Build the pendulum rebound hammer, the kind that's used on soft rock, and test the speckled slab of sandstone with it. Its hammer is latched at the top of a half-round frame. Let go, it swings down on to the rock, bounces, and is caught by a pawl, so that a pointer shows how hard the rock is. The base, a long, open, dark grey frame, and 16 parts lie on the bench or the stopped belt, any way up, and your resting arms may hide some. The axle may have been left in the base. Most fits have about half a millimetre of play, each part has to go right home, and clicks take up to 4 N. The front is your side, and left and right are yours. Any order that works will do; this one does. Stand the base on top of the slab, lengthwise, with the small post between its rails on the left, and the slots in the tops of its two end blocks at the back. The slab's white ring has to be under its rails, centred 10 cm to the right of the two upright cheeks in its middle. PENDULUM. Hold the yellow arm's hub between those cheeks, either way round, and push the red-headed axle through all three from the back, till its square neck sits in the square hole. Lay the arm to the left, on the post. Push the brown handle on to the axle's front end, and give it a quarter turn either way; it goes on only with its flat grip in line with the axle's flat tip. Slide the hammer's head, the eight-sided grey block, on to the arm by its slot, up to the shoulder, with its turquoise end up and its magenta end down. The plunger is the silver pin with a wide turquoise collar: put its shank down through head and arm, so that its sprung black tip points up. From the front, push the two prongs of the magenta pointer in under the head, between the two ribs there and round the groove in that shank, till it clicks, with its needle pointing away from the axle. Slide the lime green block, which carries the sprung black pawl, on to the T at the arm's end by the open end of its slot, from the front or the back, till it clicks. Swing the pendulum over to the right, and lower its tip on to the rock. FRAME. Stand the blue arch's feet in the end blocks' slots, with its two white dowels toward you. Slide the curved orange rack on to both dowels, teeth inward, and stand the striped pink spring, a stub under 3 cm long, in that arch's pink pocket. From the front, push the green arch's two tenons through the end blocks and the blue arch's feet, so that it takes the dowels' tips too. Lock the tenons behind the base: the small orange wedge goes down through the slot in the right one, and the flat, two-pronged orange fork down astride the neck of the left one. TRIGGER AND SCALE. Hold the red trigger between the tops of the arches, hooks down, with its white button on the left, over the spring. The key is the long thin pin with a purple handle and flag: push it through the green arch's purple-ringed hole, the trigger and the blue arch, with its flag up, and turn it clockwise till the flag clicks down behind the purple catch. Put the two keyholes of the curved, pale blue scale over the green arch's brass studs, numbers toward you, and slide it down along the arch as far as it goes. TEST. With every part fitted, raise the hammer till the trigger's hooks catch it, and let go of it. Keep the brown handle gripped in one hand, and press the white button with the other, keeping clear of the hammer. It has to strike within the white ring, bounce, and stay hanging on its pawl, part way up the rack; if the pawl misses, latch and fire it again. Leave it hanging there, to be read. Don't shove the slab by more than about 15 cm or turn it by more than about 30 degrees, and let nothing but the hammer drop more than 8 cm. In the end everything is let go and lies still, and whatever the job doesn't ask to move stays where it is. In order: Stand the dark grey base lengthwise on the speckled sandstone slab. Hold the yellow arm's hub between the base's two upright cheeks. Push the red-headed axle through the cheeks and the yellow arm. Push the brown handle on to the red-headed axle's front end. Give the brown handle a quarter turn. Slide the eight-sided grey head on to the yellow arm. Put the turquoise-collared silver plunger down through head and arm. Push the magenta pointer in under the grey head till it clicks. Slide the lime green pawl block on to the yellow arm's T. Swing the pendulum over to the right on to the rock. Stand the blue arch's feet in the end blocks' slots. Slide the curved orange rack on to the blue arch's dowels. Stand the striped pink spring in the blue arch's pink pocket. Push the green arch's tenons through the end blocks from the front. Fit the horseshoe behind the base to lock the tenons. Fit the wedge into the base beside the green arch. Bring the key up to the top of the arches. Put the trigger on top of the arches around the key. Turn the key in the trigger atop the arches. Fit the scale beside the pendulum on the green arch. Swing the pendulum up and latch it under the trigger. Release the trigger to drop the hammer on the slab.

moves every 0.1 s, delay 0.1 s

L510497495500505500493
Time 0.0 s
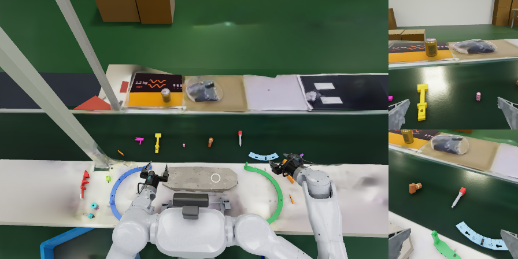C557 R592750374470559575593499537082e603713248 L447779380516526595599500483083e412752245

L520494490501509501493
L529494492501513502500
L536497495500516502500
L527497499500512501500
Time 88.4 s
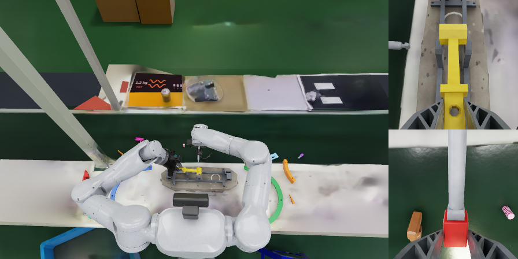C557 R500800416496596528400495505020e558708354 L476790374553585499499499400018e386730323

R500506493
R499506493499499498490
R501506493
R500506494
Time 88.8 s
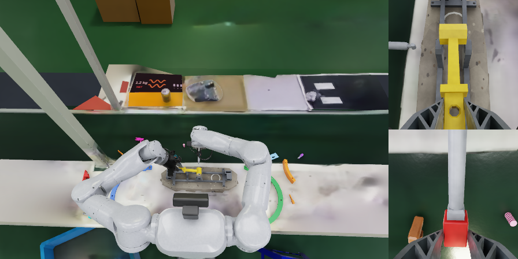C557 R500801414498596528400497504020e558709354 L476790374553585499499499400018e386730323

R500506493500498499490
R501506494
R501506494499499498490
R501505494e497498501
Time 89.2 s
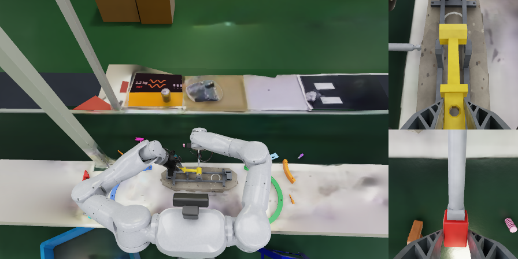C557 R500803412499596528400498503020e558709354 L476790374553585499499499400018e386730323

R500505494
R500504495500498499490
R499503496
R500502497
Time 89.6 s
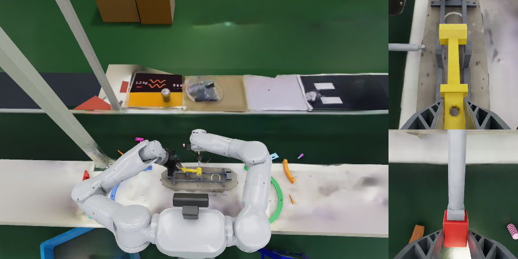C557 R500804411499596528400499502020e558709354 L476790374553585499499499400018e386730323

R500502498
R501501498
R501501499
hold
hold
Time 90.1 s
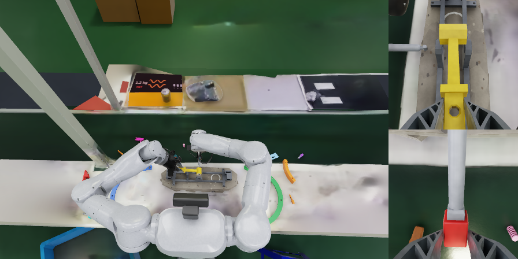C557 R501804410500596527400499501020e558709354 L476790374553585499499500400018e386730323

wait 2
L500503500
L500506500500501500490
L500508500
L501508499
L501505499
L500502500
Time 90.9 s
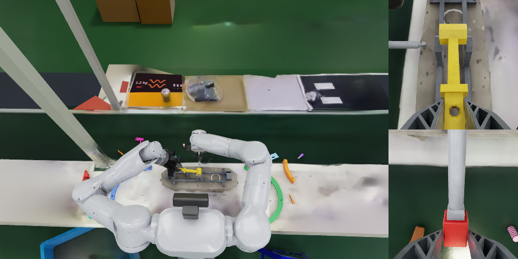C557 R501804410500596527400499501020e558709354 L476792374553585498498499400018e387730323

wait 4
L501500499
hold
L501502500
L500503500
L500505500
L500505500
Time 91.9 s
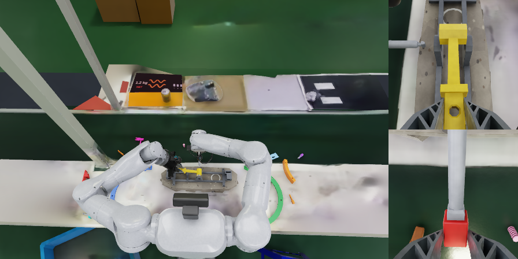C557 R501804410500596527400499501020e558709354 L477793375553585498498500400018e387731323

L500505500
L500505500
L500506500
L500507500
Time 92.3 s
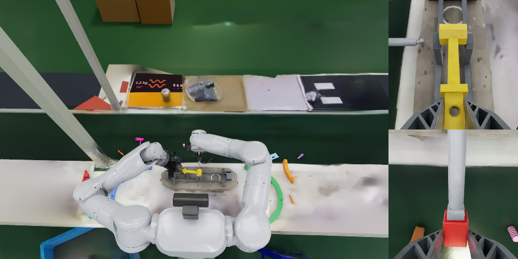C557 R501804410500596527400499501020e558709354 L477795374553585498498499400018e387732323

L500507500
L500507500
L500507500
L499507500
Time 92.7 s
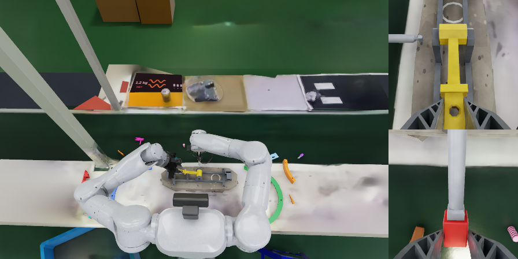C557 R501804410500596527400499501020e558709354 L477798374553585498498500400018e387732323

L499506500
L500505500
L500504500
L500503500
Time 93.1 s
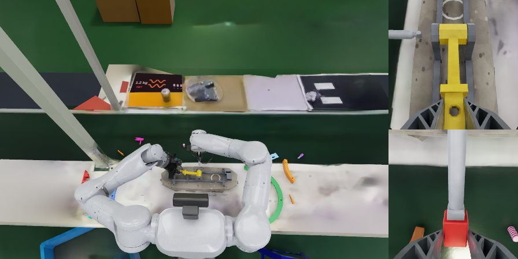C557 R501804410500596527400499501020e558709354 L476800374553585498498499400018e388733322

hold
hold
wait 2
R499500498499500500490
R499500496
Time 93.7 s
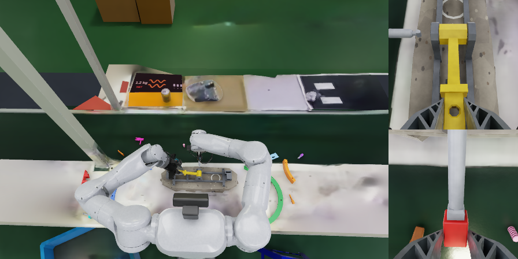C557 R501805410500596527400499501020e558709354 L476800374553585498498499400018e388733322

R499500495499501500490
R499500496
R499500496
R499500495499501500490
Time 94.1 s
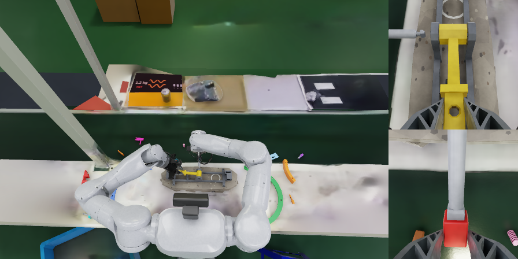C557 R500805409500596526400500502020e558709354 L476800374553585498498499400018e388733322

R500500494
R500499497
hold
hold
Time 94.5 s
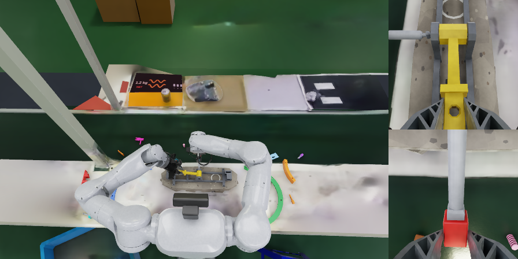C557 R500805407500597525400500502020e558708354 L476800374553585498498499400018e388733322

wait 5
R500500498
R500500496
R499500495
R500500496
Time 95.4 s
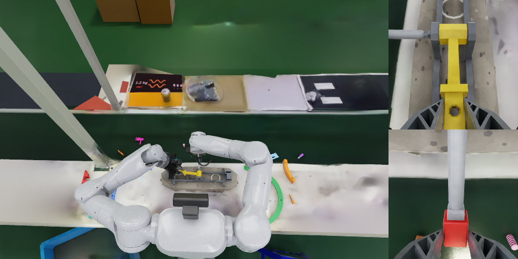C557 R500805406500597525400500503020e559708354 L476800374553585498498499400018e388733322

R500500496
R500500496
R500500493
R500500491
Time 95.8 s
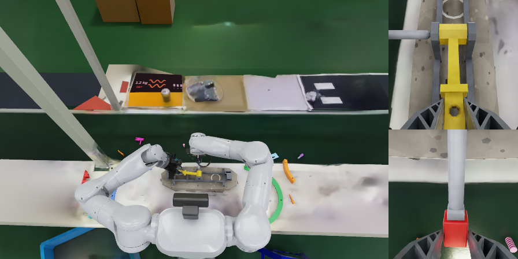C557 R500805404500597525400499503020e560708354 L476800374553585498498499400018e388733322

R500501490
R500501490
R500501489
R500501489
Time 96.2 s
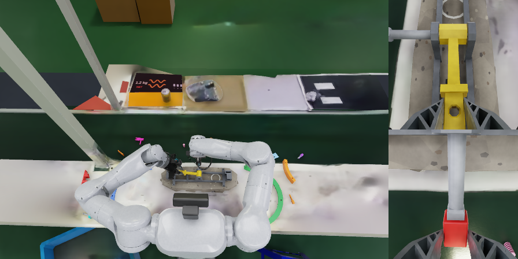C557 R500805400500597526400500503020e561708353 L476800374553585498498499400018e388733322

R500501489
R499500489
R499500489
R499500489
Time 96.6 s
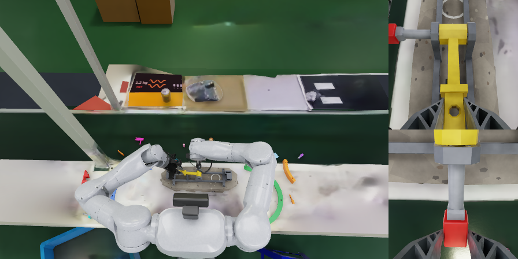C557 R500805396500597525400500503020e563707353 L476800374553585498498499400018e388733322

R499501490
R499501491
R499501490
R498502489
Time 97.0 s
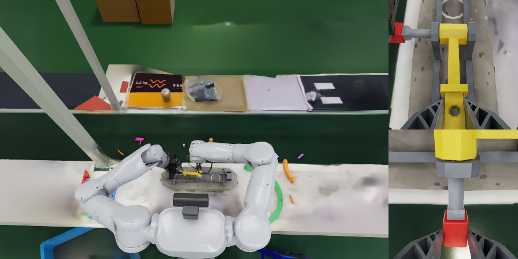C557 R500804394501596527400500504020e564707353 L477800374553585498497499400018e388733322

R498502488
R498502489
R498502493
R498502494
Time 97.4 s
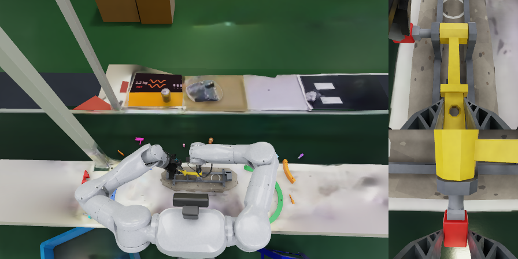C557 R500804391501597526400500503020e564707352 L476800374553585498498499400018e388733322

R499502493
R499501492
R498501492
R498502490
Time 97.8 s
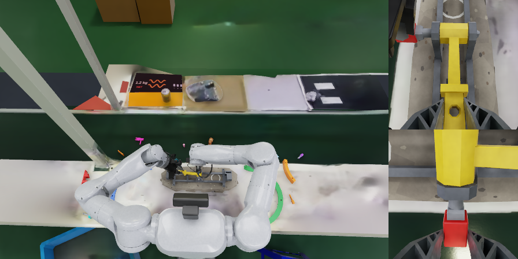C557 R500804390501596526400500504020e565707352 L476800374553585498498499400018e388733322

R498502490
R499501492
R499501492
R499501495
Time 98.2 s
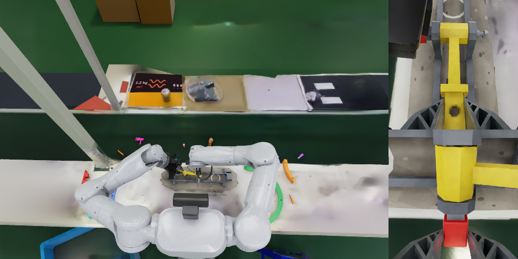C557 R500804387501597526400500503020e565707352 L476800374553585498498499400018e388733322

R499501496
R499501495
R499501494
R498501494
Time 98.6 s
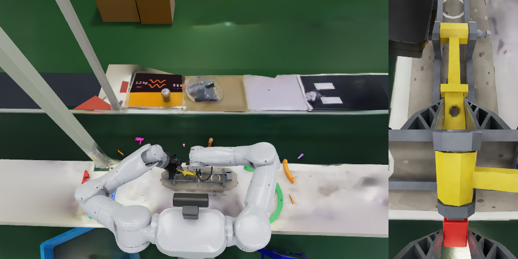C557 R500804387500596526400499504020e565707352 L476800374553585498498499400018e388733322

R498502495
R498502495
R498501496
R498501496
R498501496
R498502496
R498501496
R498501496
R499501496
R499501496
R498501497
R498501497
R499501497
R499501497
R499501497
R499501498
R499501497
R499501496
R500501498
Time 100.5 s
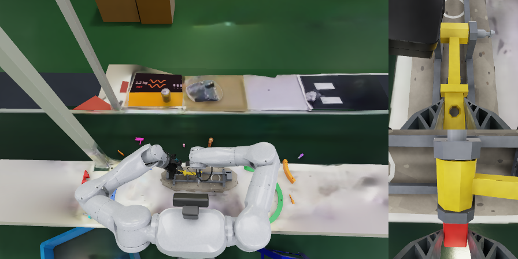C557 R500805385500597525400500503020e566707352 L476800374553585498498499400018e388733322

hold
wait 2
R500500500500501500514
R500500500500501500508
R500500500500500500506
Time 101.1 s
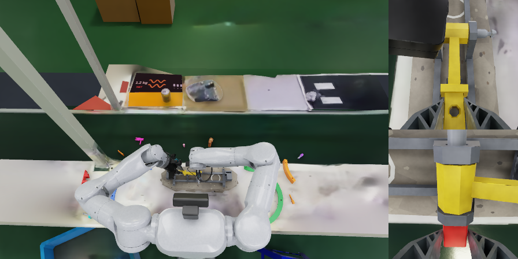C557 R499805385500597525400500503028e566707352 L476800374553585498498499400018e388733322

R500499503
R500499502
R501500502
R501496501
R500493500
R500491499
R501492499
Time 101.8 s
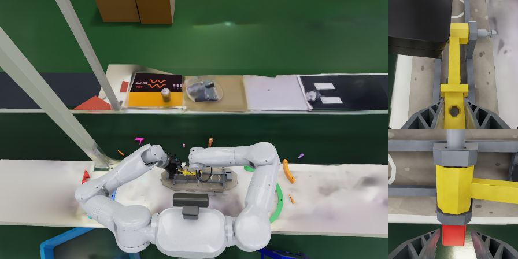C557 R499803384500597525400500503028e566706352 L476800374553585498498499400018e388733322

R501493499
R500494499
R500495499
R501495500
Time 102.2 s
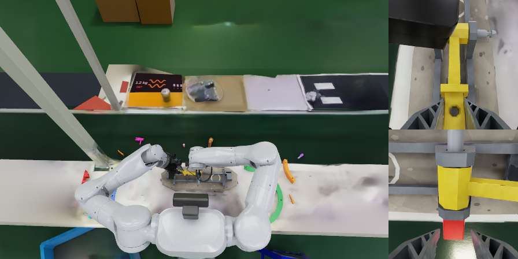C557 R499801384500597525400500503028e566705352 L476800374553585498498499400018e388733322

R501494500
R501494499
R501494499
R501494499
